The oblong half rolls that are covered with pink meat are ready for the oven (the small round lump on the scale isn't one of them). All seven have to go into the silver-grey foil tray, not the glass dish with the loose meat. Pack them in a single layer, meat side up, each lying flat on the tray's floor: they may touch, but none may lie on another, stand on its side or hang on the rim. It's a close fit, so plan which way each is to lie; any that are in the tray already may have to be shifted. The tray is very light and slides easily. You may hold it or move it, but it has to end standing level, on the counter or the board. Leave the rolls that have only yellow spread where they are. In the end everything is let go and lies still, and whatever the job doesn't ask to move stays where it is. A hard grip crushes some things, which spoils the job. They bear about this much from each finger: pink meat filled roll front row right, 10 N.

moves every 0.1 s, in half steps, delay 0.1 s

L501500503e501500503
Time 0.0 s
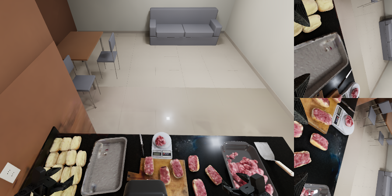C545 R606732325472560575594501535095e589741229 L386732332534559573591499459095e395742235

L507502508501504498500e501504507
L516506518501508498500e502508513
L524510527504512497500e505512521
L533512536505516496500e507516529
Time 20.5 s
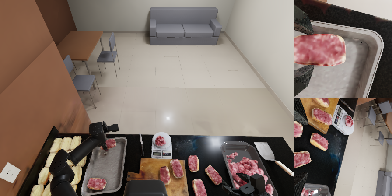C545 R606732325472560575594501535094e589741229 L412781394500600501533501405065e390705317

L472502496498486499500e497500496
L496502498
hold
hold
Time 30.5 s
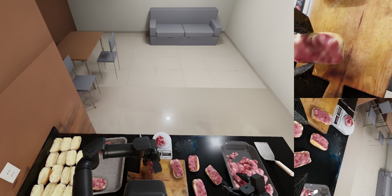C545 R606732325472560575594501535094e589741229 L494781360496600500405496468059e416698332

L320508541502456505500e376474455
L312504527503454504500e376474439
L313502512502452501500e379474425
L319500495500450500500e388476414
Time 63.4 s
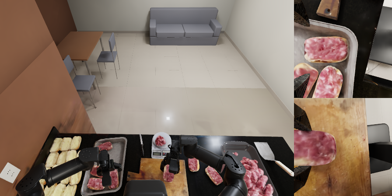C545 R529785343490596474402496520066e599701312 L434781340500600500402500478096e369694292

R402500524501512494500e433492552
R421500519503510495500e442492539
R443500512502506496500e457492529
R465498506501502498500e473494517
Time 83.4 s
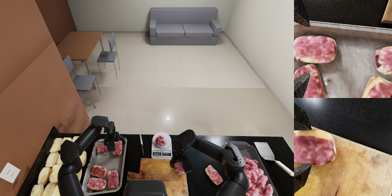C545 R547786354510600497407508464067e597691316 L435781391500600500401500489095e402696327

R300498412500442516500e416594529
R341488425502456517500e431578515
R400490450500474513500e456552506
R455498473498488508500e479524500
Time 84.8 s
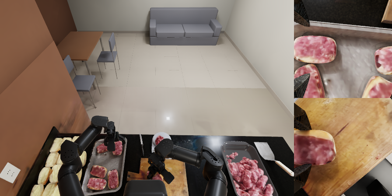C545 R509785338499600501428500431067e580709322 L435781391500600500401500489095e402696327

R499526497
R497522496
R499516497
R499512497
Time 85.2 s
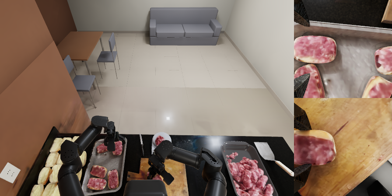C545 R509789338499600501428500431067e580711321 L435781391500600500401500489095e402696327

R498506499500500500514
R498502499500500500510
R497500501500500500507
hold
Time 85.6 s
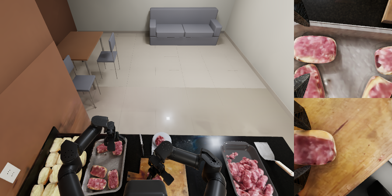C545 R509791338499600501428500431075e580712321 L435781391500600500401500489095e402696327

hold
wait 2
R500496500
R500494500
R502484501
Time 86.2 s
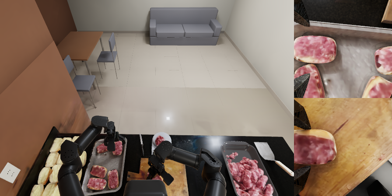C545 R509790338499600501428500431076e580712321 L435781391500600500401500489095e402696327

R502474501
R503468504
R503468504
R503476504
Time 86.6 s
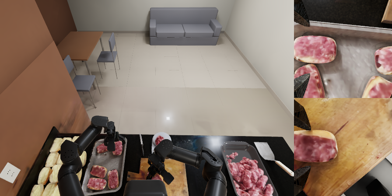C545 R508785338499600500428499431076e580709322 L435781391500600500401500489095e402696327

R503476504501500498507
R504472502501500498507
R503470504503500499505
R503470504e507464508
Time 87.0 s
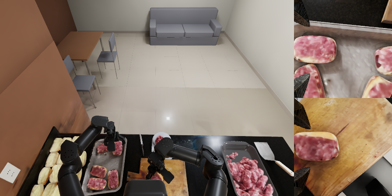C545 R508780338499600501428500431081e580706323 L435781391500600500401500489095e402696327

R504470502e507460508
R506466506
R504480505
R503494504
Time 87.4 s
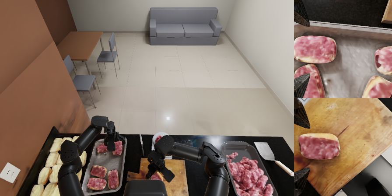C545 R508774338499600501428500430083e581700324 L435781391500600500401500489095e402696327

hold
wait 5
R505500503e503496499
R513506509501502498500e507490499
R526514519502504496500e513482498
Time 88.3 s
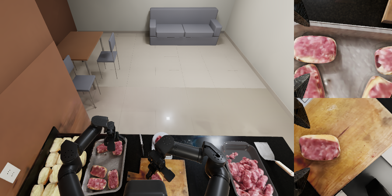C545 R509775338500600501428501431083e582699324 L435781391500600500401500489095e402696327

R544520528505506496500e521474495
R560524537508508493500e527464492
R576526544508508493500e531456489
R591526547508508493500e535452485
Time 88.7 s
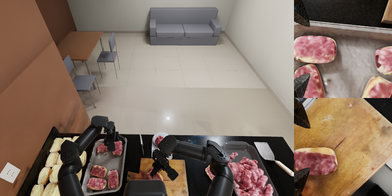C545 R518780344503600505425505434083e586694323 L435781391500600500401500489095e402696327

R607522554509510491500e538448480
R620520556509512491500e540446476
R631514556509512491500e544444469
R641508547508512493500e545446463
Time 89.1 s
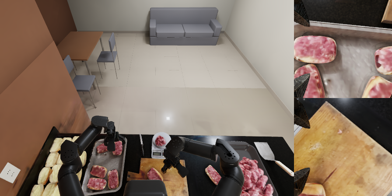C545 R540785354508599510422512439083e594684319 L435781391500600500401500489095e402696327

R647502539506512497500e547448455
R650498529504512497500e547452451
R650494518503512499500e544456449
R643492505502510501500e544462444
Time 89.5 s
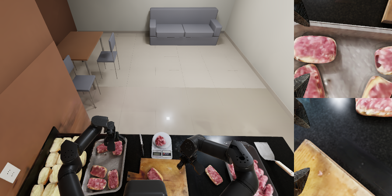C545 R569787360510599512418515445083e603674310 L435781391500600500401500489095e402696327

R636490489499510502500e540470442
R622492477495510504500e537478445
R608494470494508506500e534484446
R593496462494508506500e530488448
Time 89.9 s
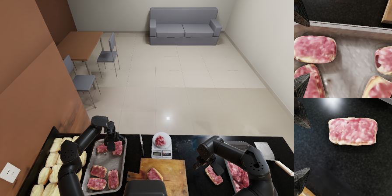C545 R595786357508599509415511449083e611668299 L435781391500600500401500489095e402696327

R578498458494508506500e527492451
R563500459493506508500e521498457
R550502463493504508500e518500462
R537502470496504507500e514502469
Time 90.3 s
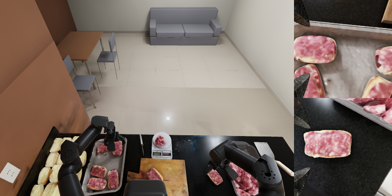C545 R609787348503600503413504451083e616667290 L435781391500600500401500489095e402696327

R524500477497502505500e510502478
R514500487e505500487
R505500496e502500496
hold
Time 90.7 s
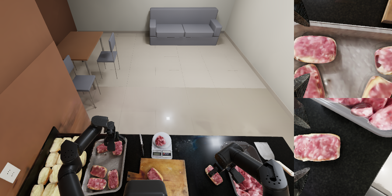C545 R614787343500600501412501452083e618667286 L435781391500600500401500489095e402696327

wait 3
L502502501e502500501
L512504502e504502502
L526506503502496501500e505506503
L541510504503494499500e504510500
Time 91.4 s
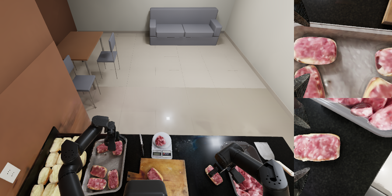C545 R614787343500600501412501452083e618667286 L437782392500600500401500487095e402697327

L556514501502494496500e508512502
L567514498503492495500e510514503
L578514495503490495500e511516501
L584514489502490496500e512518502
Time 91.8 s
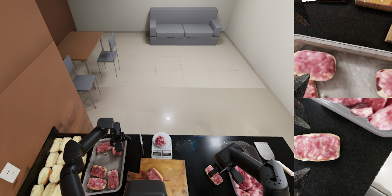C545 R614787343500600501412501452083e618667286 L448784392502600503402502481095e404699328

L592514482501488494500e514520503
L597514473499488493500e515522501
L596512466498486495500e517522502
L599510456498484492500e518524501
